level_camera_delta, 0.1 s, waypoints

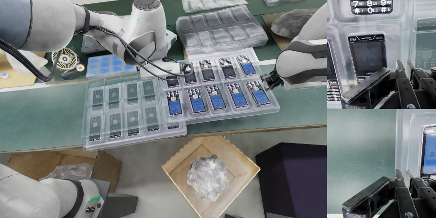R 379 579 388, -1 100 7, -100 0 -9, 10. L -64 574 464, 0 100 9, -100 0 -9, 10. Camera 705, -8 88 47, 100 9 0

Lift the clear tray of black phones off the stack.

R551497496503494500490 L552502511498494501490
